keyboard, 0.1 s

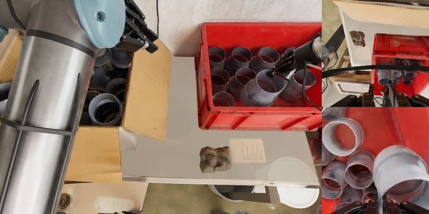R 400 610 406, -34 93 17, -44 0 -90, 9. L -28 344 316, 67 75 -4, -1 6 100, 29. Camera 890, -2 91 40, 100 2 0

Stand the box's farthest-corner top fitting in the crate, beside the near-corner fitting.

R> f7 s2 x9
